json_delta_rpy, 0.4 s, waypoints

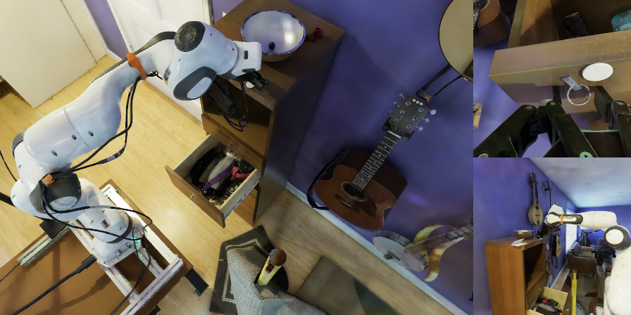R 612 -175 616, 61 -12 -78, 17 99 -2, 39. Camera 108 -554 1327, 33 31 -89, 69 -72 0

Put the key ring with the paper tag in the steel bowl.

{"arm": {"position": {"x": 7.1, "y": 1.2, "z": -4.0}, "rotation": {"roll": 1.3, "pitch": 0.1, "yaw": 0.7}, "grip": 0.01}}
